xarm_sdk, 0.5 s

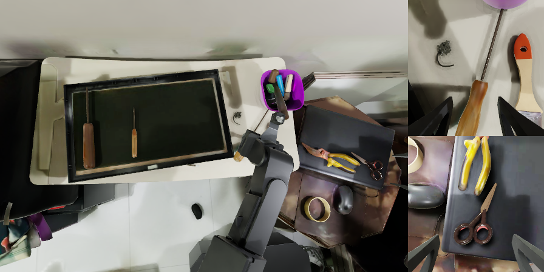R 524 -374 142, 21 46 -86, 96 -25 10, 86. L 653 88 153, 45 -6 -89, -39 -91 -14, 53. Camera 562 302 768, 18 -11 -98, -9 -99 10
right.set_servo_cartesian([523.7, -374.0, 142.2, 173.2, -29.6, 78.7])
right.set_gripper_position(732)
left.set_servo_cartesian([653.0, 87.6, 153.4, -171.1, -25.7, -27.1])
left.set_gripper_position(454)

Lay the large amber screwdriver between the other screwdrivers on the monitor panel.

right.set_servo_cartesian([523.7, -374.1, 142.2, 173.2, -29.5, 78.7])
right.set_gripper_position(734)
left.set_servo_cartesian([658.5, 88.0, 142.0, -171.6, -25.5, -28.8])
left.set_gripper_position(457)
